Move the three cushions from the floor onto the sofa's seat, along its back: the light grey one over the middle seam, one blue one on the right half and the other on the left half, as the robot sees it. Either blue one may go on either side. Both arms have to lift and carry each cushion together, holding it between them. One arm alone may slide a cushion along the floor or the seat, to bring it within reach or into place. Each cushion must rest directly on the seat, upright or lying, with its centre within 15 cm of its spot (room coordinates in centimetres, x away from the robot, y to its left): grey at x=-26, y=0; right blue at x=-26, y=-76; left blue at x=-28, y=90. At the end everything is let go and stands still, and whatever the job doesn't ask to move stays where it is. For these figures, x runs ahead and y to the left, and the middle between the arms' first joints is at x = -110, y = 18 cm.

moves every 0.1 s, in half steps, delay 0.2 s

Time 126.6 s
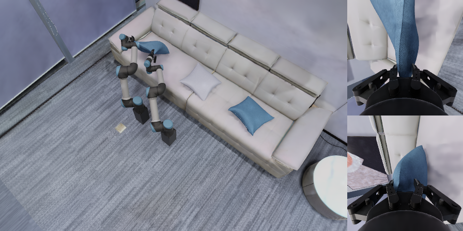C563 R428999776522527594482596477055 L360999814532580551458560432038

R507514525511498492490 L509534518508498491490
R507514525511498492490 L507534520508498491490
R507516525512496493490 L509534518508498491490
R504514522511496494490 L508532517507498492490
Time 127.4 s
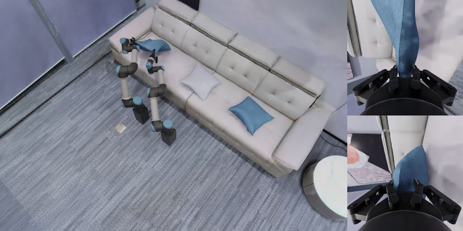C563 R431999783521514597491599487055 L362999820537570561465571439037

R503524510508498497490 L505540506505500494490
R503522510509498496490 L506540505505500494490
R502522509509498496490 L505540506504500495490
R502520509506498495490 L505540506504500495490
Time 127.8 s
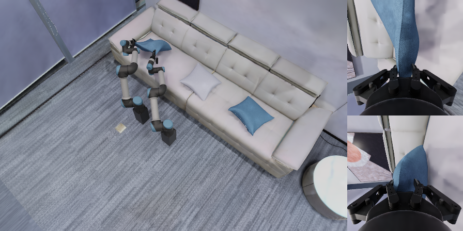C563 R432999785521510597494599491055 L363999821539567563468574442037

R500518507 L505536504
R501518504503500498490 L507536502502500496490
R502518503 L506534501
R501518502 L506534501
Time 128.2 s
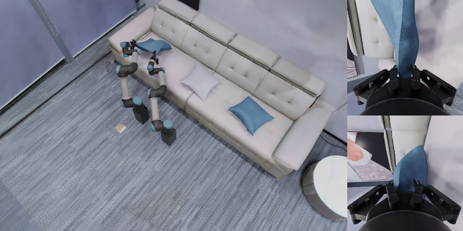C563 R432999786521507598496600494055 L363999822540564566470577444036

R500514503 L506528501
R501512502502500499490 L504526499
R501510502502500499531 L504522499499500498540
R501508502502500499531 L506518498499500498540
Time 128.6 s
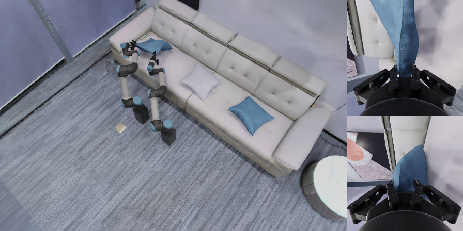C563 R432999786521505598497600495054 L363999822540563566470578444036

R501506502500500500531 L504516499499500498540
R501504502500500500524 L504514499497502500540
R500502500500500500513 L504514499497502500528
L503508500497500500515
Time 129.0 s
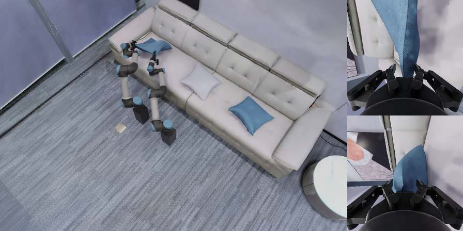C563 R432999786521505598497600495083 L363999822541563566471578444070

hold
hold
hold
hold
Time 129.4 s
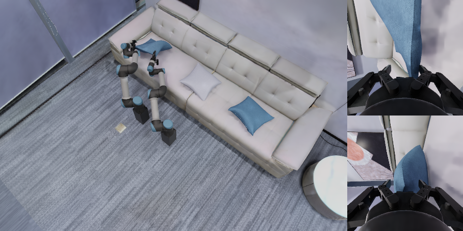C563 R432999786521505598497600496085 L364999822541564565471577443085

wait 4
R499512496496500501500 L497490492
R498522491490500503500 L491484484
R497530487485500504500 L487476477
R496524485488500504500 L483474475
R496518488490500503500 L484476479
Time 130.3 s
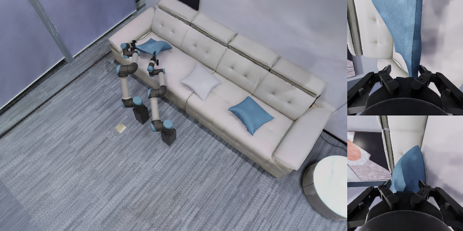C563 R433999785521510597496599490085 L363999820541564565471577443085

R494516489490498503500 L485474481
R493516488488498504500 L487472483
R492520486488500504500 L484466479
R493520485488500504500 L483466481
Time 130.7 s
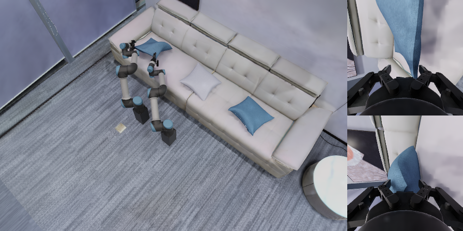C563 R432999783520518596495598483085 L361999818541564565471577443085

R493520485487500503500 L484466479
R492520486487498503500 L484468479
R494512489491500502500 L488476484
R493512490492500503500 L487474487
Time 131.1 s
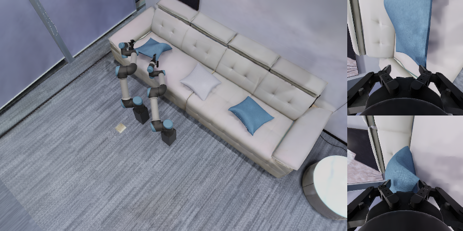C563 R432999781520526594493597475085 L360999815541564565471577443085

R493514488490500503500 L490470487
R492520486488500504500 L489462488
R491520484487500503500 L489460488
R491520484488500504500 L489458488
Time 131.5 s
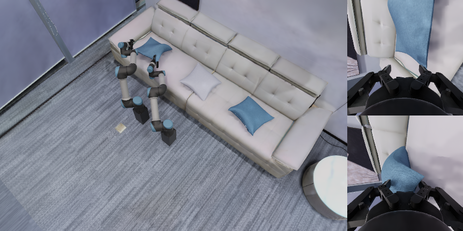C563 R432999779520532592491595469085 L359999813541564565471577443085

R489520483487498503500 L489456488
R490512487492498503500 L491464492
R490502480494498502500 L491468492
R489492473494500502500 L491470492
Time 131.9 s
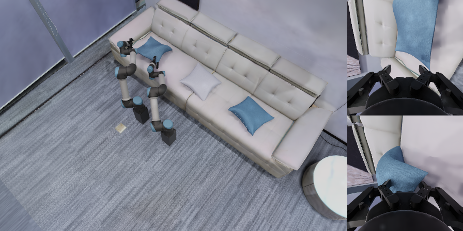C563 R431999777519539590490592462085 L358999812541564565471577443085

R488492464494500502500 L491466492
R486490465494500502500 L492466493
R486492465 L491466492
R486490465494500502500 L491466492
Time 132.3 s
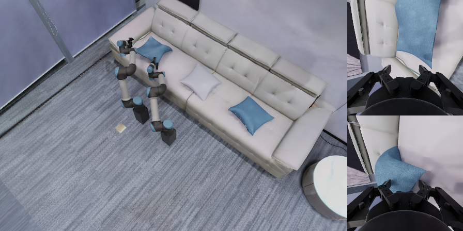C563 R430999772519543588489590459085 L357999811541564565471577443085

R489490476 L492474493
R490480480 L494482495
R491472482 L492488496
R490466477 L493488498
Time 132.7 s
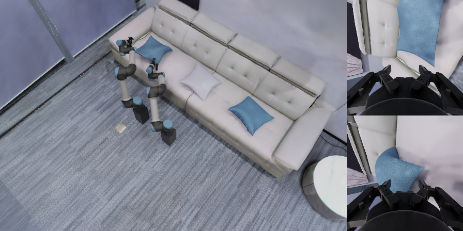C563 R429999768519545587488589456085 L357999810541564565471577443085

R491466479 L496492498
R490464480 L499496498
R490466480
R490468480
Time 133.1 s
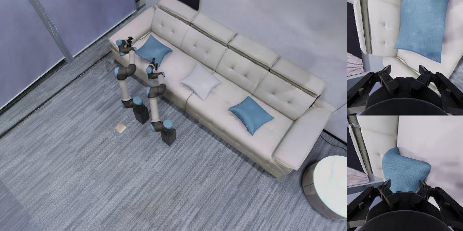C563 R429999765519545587488589456085 L356999810541564565471577443085

R491476484
R492476486
R492476489
R492472489
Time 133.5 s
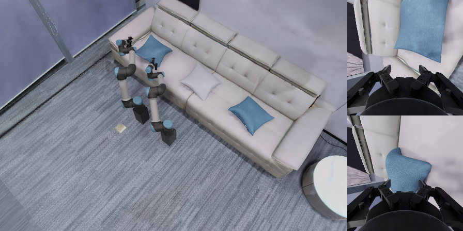C563 R428999763519545587488589457085 L356999810541564565471577443085

R493476490
R493478490
R494480492
R494480492
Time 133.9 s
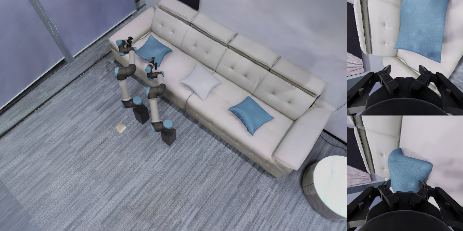C563 R428999761519545587488589457085 L356999810541564565471577443085

R494482492
R494484492
R494484492
R494486492
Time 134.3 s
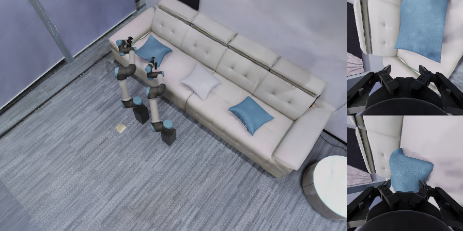C563 R428999761519545587488589457085 L356999810541564565471577443085

R492486493
R492488493
R494488495
R495486494
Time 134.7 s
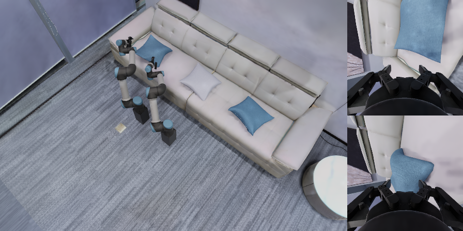C563 R427999760519545587488589456085 L356999810541564565471577443085

R494488495
R494486495
R494488495
R495486494
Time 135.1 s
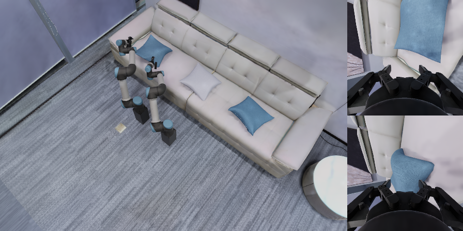C563 R427999760519545587488589456085 L356999810541564565471577443085

R495486494
R494488495
R494490495
R494488495
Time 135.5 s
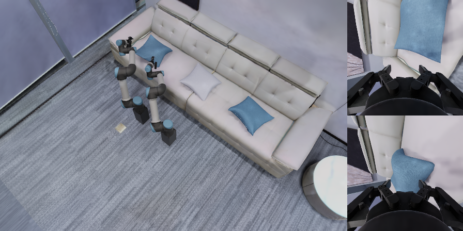C563 R427999760519545587488589457085 L356999810541564565471577443085

R495486494
R494490495
R494492495
R495494496
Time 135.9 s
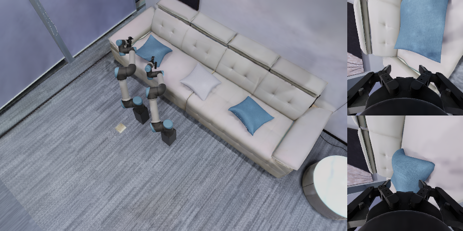C563 R427999759519545587488589456085 L356999810541564565471577443085

R495494496
R495494496
R496496498
hold
hold
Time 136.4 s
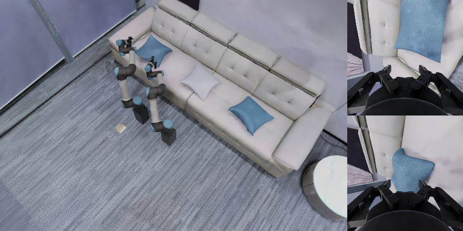C563 R427999759519545587488589457085 L356999810541564565471577443085

hold
hold
hold
hold
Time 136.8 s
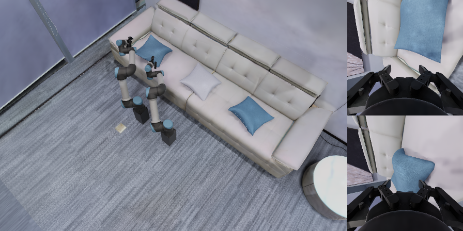C563 R427999759519545587488589457085 L356999810541564565471577443085

hold
hold
hold
hold
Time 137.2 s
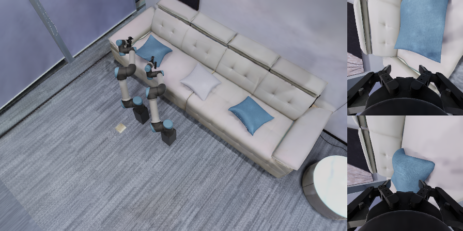C563 R427999759519545587488589457085 L356999810541564565471577443085

hold
hold
hold
